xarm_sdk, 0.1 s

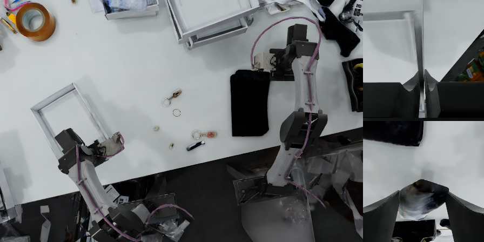R 426 -396 51, -1 1 -100, 98 -21 -1, 68. L 231 395 84, -3 -2 -100, -95 -32 4, 5. Camera 256 51 1223, 5 -1 -100, -19 -98 0
right.set_servo_cartesian([425.9, -396.2, 50.8, -179.2, -0.1, 78.2])
right.set_gripper_position(663)
left.set_servo_cartesian([230.6, 394.7, 83.8, 177.9, -0.6, -71.1])
left.set_gripper_position(46)

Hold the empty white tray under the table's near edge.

right.set_servo_cartesian([424.9, -396.0, 49.1, -178.9, 0.1, 77.1])
right.set_gripper_position(489)
left.set_servo_cartesian([230.3, 392.2, 83.4, 178.0, -0.6, -71.2])
left.set_gripper_position(0)
